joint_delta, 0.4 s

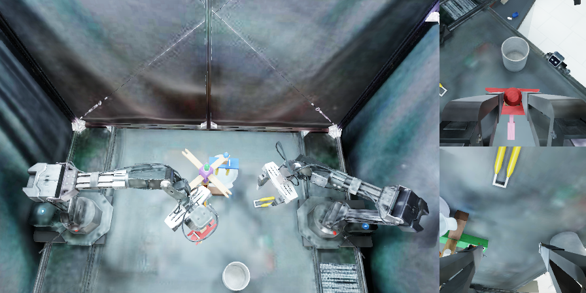R joints -32 -27 42 24 65 112, 58 -217 171, -24 35 -91, -87 -49 5, 60. L joints 2 3 -7 -27 69 49, -70 8 294, -42 -42 -81, -72 70 1, 19. Camera -253 -18 1228, 43 -3 -90, 1 -100 3

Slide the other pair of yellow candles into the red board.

R470496600456404545501 L501499502499501501481
